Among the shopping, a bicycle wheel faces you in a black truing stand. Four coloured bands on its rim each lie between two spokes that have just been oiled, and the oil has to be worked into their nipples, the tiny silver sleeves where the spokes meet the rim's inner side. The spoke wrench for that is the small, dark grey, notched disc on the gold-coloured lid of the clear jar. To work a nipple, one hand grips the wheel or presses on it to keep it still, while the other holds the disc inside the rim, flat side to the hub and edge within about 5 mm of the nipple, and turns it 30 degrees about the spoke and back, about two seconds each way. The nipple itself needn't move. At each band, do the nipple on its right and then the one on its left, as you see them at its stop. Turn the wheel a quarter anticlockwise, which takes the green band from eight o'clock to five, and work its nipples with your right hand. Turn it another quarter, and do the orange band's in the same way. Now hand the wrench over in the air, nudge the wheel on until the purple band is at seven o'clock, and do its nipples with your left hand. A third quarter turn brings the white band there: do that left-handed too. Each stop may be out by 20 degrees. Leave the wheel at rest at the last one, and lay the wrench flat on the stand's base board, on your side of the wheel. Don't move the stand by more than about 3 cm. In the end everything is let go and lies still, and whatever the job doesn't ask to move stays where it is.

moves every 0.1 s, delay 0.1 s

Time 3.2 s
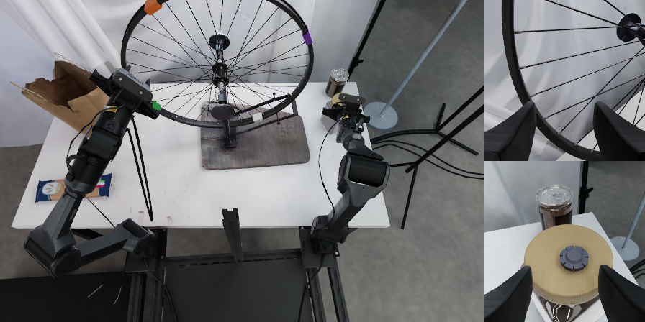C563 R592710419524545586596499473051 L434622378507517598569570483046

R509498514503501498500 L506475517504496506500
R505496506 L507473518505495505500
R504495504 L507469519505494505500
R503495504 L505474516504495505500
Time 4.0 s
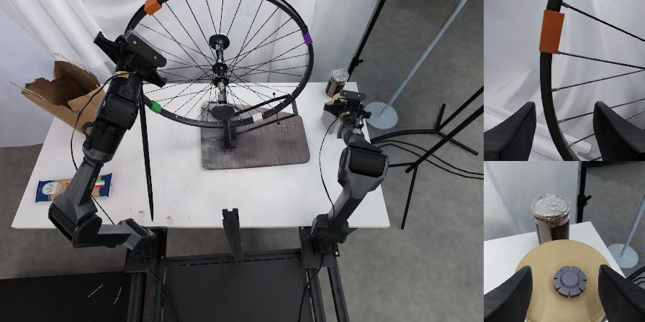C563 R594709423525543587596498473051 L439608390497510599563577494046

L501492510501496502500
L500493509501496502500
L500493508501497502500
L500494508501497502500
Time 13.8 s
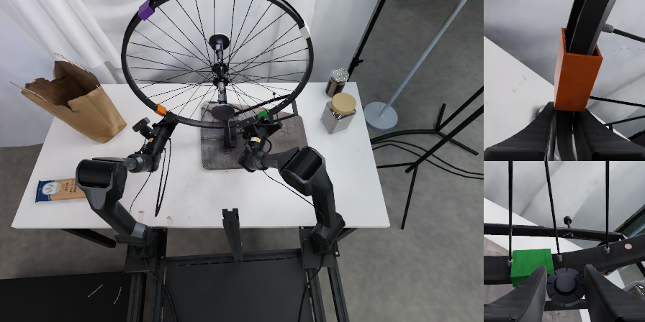C563 R519712407532522592577437488028 L428706408518517597573432499013

L506501501
L504499501
L503498501
L502497501
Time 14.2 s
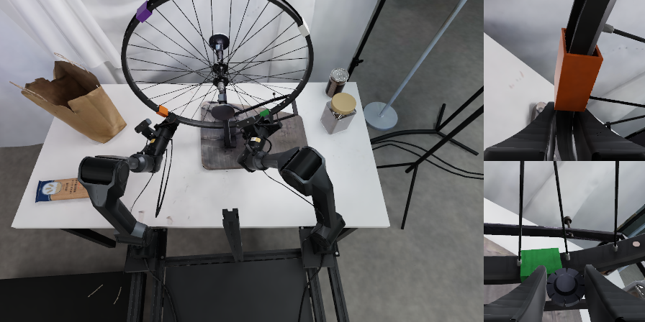C563 R519712407532522592577437488028 L430707408518517597571430499013

L502497501
L502497501
L502497501
L502497501
R502501505500498500490 L502497501
R504501510501496499490 L501497501
R504501513501494499490 L501497500
R502503513500493499490 L501497500
R500504509499494499490 L501497501
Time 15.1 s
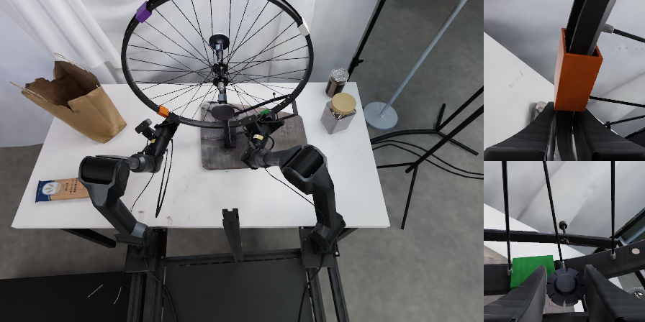C563 R521711411530520593576437489028 L430707408518517597571430499013

R499504505499495500490 L501497501
R498504502499496500490 L501497500
R498504500499497500490 L501497500
R498504499498496500490 L501497501
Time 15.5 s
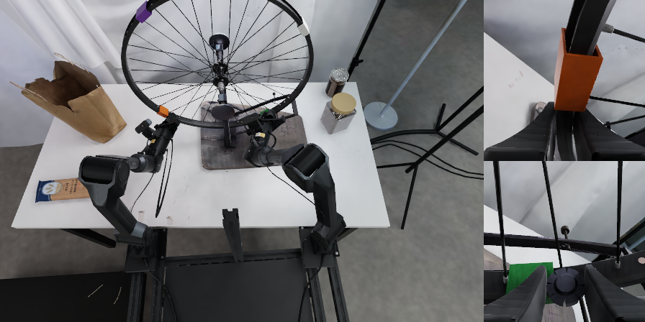C563 R521711413527520594576436491028 L430707408518517597571430499013

R498503499497495500490 L501497501
R498503499496493500490 L501497500
R499500499495493500490 L501497500
R500499498494492500490 L501497500
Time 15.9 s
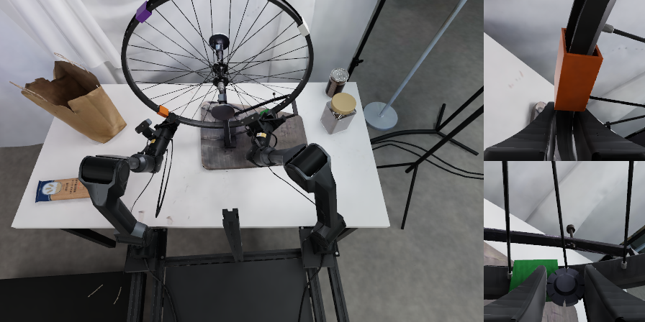C563 R521712413522523595577436497028 L430707408518517597571430499013

R500499498493491500490 L501497500
R500499498492490499490 L501497500
R500499499492490499490 L501498500
R500499499493490498490 L501498500
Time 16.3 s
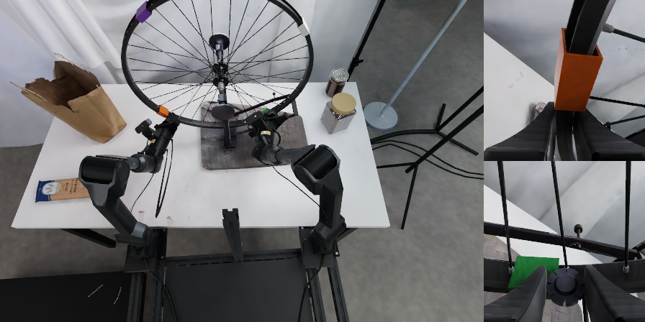C563 R521712413514531594577436509028 L430707408518517597571430499013

R500499498493490498490 L501498500
R500498499493490498490 L501498500
R500498499493490499490 L501498500
R500498499493490499490 L501498500
